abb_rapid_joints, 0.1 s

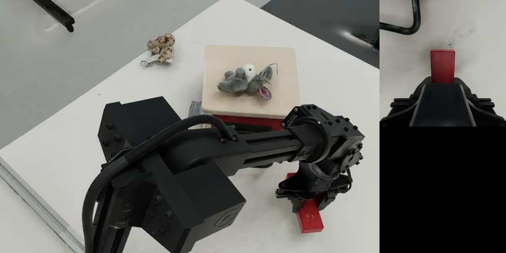R joints -13 19 13 2 58 -64, 331 -73 54, -2 2 -100, 77 -64 -3, 29. Camera 22 -140 597, 43 42 -80, 70 -72 0
MoveAbsJ [-12.7,18.7,12.9,2.0,58.4,-64.5], vmax, fine, tool0;
g_MoveTo 29.0;

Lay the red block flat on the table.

MoveAbsJ [-14.5,11.8,23.5,2.4,54.1,-66.5], vmax, fine, tool0;
g_MoveTo 18.2;
